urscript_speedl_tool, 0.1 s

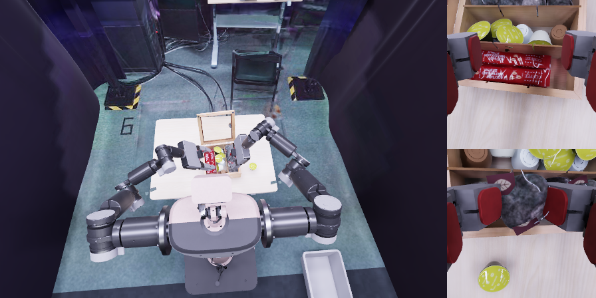R 53 1370 648, -23 96 15, -11 -18 98, 27. L -80 1318 623, 48 83 27, 24 17 -95, 91. Camera 1466, 0 88 47, 100 0 0

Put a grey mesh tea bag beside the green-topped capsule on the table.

speedl(in_tool([0.024, 0.014, -0.117, 0.02, -0.02, -0.01]), a=5) # right
rq_move(191) # right
speedl(in_tool([0.000, 0.000, 0.000, 0.00, 0.00, 0.00]), a=5) # left
rq_move(37) # left
